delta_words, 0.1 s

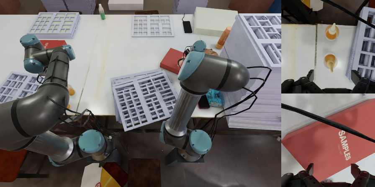R 388 876 818, 15 87 47, -61 -29 74, 87. L -541 785 579, 0 100 0, -100 0 1, 87. Camera 984, -1 86 51, 100 1 0

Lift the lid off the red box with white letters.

R right 71 down 9 away 12 tipnear 1 cw 9 tipleft 2 open 1 L open 1
